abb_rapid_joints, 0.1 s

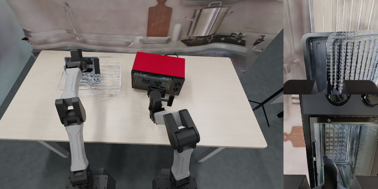R joints 18 111 52 53 28 93, 524 -94 154, 98 -17 -10, -10 2 -99, 22. L joints 9 144 141 -40 4 94, 650 359 154, 74 5 -68, -67 -4 -74, 9. Camera -80 -25 892, 57 -2 -82, 1 -100 3
T_ROB_R: MoveAbsJ [17.8,111.5,52.4,52.5,27.8,93.1], vmax, fine, tool0;
T_ROB_R: g_MoveTo 21.8;
T_ROB_L: MoveAbsJ [9.1,143.8,141.0,-39.9,4.2,93.9], vmax, fine, tool0;
T_ROB_L: g_MoveTo 9.3;

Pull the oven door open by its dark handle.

T_ROB_R: MoveAbsJ [21.3,108.4,41.0,59.5,31.7,93.0], vmax, fine, tool0;
T_ROB_R: g_MoveTo 14.1;
T_ROB_L: MoveAbsJ [9.3,139.7,136.9,-43.6,4.0,94.5], vmax, fine, tool0;
T_ROB_L: g_MoveTo 0.0;
